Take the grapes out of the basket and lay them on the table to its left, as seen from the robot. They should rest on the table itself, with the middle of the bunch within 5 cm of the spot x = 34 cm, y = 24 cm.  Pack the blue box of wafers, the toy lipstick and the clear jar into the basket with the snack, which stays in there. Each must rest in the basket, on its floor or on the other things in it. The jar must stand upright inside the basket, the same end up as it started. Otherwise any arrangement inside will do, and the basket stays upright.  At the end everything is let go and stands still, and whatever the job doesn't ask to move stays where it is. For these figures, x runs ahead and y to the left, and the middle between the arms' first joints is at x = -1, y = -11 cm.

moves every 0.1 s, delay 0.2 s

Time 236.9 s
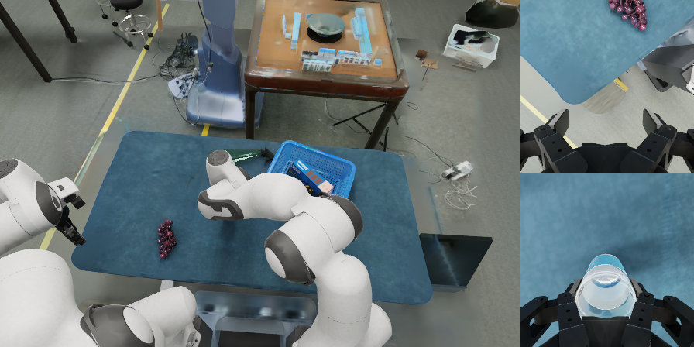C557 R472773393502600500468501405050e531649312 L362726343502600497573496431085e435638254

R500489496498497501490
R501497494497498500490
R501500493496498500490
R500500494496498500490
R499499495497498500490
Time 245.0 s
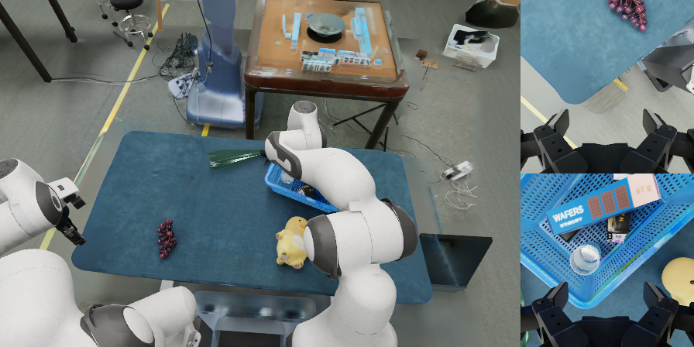C557 R536750421500600500536500407085e551644310 L362726343502600496573496431085e435638254

hold
hold
hold
hold
hold
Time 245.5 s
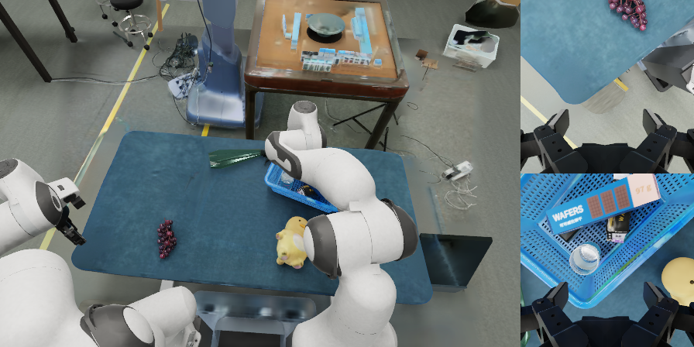C557 R536750421500600500536500407085e551644310 L362726343502600496573496431085e435638254

hold
hold
hold
hold
hold
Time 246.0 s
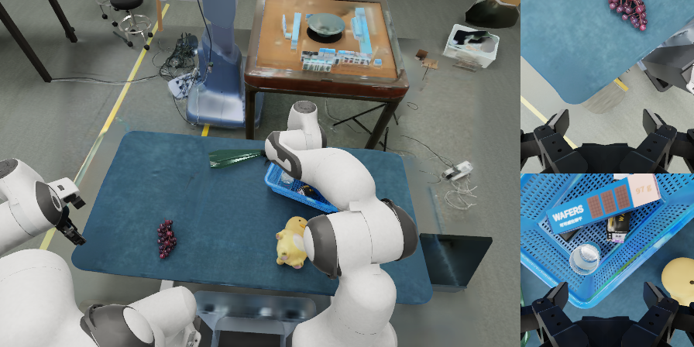C557 R536750421500600500536500407085e551644310 L362726343502600496573496431085e435638254

done
